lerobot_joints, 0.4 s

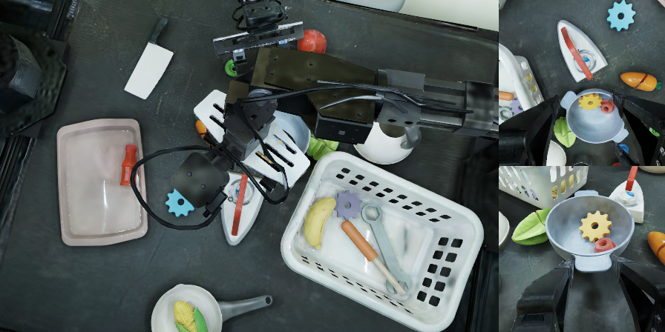R joints 33 39 3 -69 81 134, -74 -2 54, 84 40 -36, 43 -90 0, 39. L joints 3 23 -19 15 82 -62, 79 -3 168, 26 -4 -96, -45 -89 -8, 56. Camera 171 14 753, -16 -3 -99, -23 97 1
{"right_j1.pos": 33.2, "right_j2.pos": 39.4, "right_j3.pos": 3.3, "right_j4.pos": -68.8, "right_j5.pos": 81.2, "right_j6.pos": 134.3, "right_grip.pos": 65, "left_j1.pos": 3.3, "left_j2.pos": 22.9, "left_j3.pos": -18.6, "left_j4.pos": 15.0, "left_j5.pos": 82.4, "left_j6.pos": -61.8, "left_grip.pos": 93}

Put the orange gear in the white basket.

{"right_j1.pos": 33.2, "right_j2.pos": 39.4, "right_j3.pos": 3.3, "right_j4.pos": -68.8, "right_j5.pos": 81.2, "right_j6.pos": 134.3, "right_grip.pos": 54, "left_j1.pos": -3.5, "left_j2.pos": 22.5, "left_j3.pos": -7.9, "left_j4.pos": 18.3, "left_j5.pos": 74.9, "left_j6.pos": -87.8, "left_grip.pos": 93}
